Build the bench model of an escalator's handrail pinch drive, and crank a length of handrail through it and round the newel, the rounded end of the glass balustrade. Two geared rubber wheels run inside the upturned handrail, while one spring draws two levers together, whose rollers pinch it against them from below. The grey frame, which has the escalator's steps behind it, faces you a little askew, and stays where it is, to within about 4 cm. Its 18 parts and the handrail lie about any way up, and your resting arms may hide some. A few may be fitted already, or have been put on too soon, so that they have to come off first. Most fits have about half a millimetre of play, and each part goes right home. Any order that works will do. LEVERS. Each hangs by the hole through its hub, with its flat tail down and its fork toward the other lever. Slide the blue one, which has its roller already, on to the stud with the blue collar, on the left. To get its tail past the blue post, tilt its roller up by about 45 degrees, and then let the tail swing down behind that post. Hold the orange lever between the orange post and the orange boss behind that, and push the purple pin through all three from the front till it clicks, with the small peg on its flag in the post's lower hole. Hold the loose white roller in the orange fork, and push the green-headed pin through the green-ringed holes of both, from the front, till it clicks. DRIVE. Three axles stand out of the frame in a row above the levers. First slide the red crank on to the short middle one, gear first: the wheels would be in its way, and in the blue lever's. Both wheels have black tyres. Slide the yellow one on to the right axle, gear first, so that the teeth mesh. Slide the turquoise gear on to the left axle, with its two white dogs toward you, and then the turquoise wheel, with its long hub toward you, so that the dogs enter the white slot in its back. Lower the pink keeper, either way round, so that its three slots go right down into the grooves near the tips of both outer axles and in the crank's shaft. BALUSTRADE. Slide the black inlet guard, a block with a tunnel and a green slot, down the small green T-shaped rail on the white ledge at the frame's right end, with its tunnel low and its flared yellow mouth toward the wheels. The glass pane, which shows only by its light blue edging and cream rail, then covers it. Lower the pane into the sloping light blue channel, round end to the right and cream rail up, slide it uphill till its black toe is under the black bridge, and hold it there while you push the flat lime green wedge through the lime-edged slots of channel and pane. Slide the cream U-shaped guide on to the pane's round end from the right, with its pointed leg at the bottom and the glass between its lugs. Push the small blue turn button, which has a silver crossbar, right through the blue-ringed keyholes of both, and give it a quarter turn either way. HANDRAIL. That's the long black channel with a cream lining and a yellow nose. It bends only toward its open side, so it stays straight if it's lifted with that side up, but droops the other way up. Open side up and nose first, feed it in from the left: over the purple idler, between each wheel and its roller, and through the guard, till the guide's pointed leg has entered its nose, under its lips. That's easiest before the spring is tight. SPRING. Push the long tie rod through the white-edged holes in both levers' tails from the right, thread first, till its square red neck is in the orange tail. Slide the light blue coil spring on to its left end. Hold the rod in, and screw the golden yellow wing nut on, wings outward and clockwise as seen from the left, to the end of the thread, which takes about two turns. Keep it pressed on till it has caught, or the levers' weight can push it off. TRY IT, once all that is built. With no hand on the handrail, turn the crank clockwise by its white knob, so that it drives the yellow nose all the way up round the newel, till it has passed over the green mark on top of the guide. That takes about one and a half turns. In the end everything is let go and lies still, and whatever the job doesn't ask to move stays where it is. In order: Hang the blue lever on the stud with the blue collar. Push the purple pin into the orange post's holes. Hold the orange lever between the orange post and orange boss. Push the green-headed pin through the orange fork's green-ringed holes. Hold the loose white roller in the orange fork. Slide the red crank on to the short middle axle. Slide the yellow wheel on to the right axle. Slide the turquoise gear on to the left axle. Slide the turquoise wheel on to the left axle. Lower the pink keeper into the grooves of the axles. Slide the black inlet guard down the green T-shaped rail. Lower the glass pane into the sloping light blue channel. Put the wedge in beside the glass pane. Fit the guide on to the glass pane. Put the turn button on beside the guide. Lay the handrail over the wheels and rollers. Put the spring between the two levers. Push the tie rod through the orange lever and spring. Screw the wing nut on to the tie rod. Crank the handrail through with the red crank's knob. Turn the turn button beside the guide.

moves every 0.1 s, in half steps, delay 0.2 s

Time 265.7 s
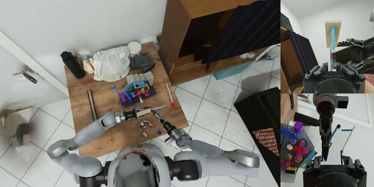C569 R513751316430475567499407464060e633720232 L516755317597490523525536410020e370748245

L469502493
L463500488
L459504492
L479500494
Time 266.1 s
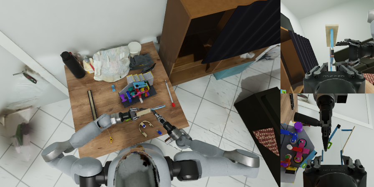C569 R513751316430475567499407464060e633720232 L508756316597490523525536410020e366744242

L484500496e496498483
L483498494e496498481
L480500496
L482500496
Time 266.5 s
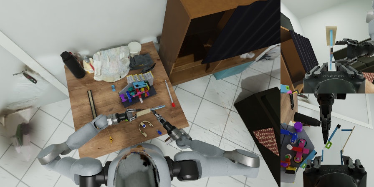C569 R513751316430475567499407464060e633720232 L503757314597490523525536410020e364740238

L486500497
L486500499
L488500497
L486502499
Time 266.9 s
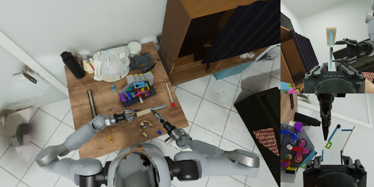C569 R513751316430475567499407464060e633720232 L500757314597490523525536410020e363739236

L490500499e499504486
L494500501e501508488
hold
hold
